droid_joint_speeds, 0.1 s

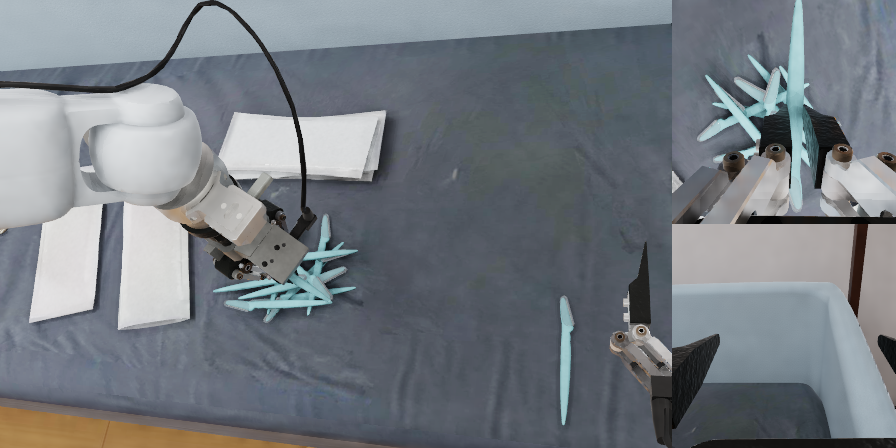R joints -111 81 39 124 15 18 -4, 373 -273 373, 100 3 3, 3 -100 -3, 97. L joints -16 -56 88 -83 -11 18 47, 442 151 112, 0 -8 -100, -88 47 -4, 10. Camera 149 -199 858, 41 34 -84, 16 -94 -30

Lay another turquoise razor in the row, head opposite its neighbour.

[0.00, 0.00, 0.00, 0.00, 0.00, 0.00, 0.00, 0.00, 0.21, 0.06, -0.36, -0.01, -0.59, 0.86, -0.19, 1.00]
